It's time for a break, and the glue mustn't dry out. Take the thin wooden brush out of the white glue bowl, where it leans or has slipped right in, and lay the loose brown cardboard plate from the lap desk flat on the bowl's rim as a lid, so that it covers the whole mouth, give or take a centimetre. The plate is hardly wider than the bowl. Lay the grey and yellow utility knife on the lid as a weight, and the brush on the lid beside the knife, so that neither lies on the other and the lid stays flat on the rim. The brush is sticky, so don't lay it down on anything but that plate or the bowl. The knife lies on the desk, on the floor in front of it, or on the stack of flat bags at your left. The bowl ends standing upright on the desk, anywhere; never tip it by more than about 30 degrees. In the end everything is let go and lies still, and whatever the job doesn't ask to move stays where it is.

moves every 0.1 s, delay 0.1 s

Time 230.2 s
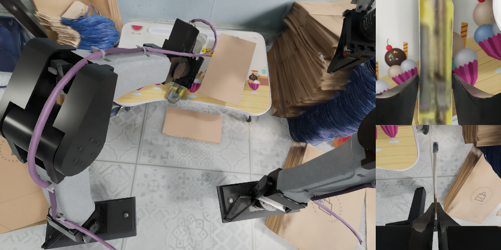C571 R595595323505598519599498486003 L506641343528580553588501453045

L510448504503498498490
L517434508506498496490
L530433513509497494490
L539438513510497494490
L539452508508497495490
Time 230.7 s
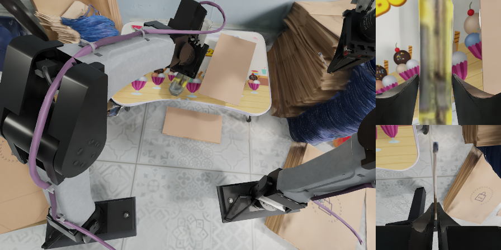C571 R595595323505598519599498486003 L510629345527581553589500454045

L539468507505496496490
L538484507502495498490
L539493507501495499490
L541494506501495499490
L541490507502495498490
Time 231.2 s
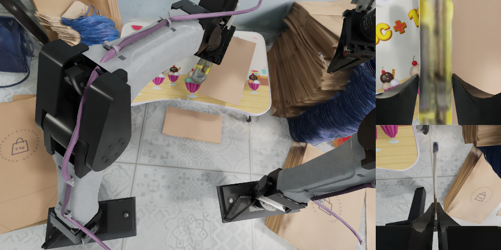C571 R595595323505598519599498486003 L526619350529577558590499456045

L535488507503495498490
L525497505502496499490
L517506503500496501490
L510507500499497501490
L506509498499498502490
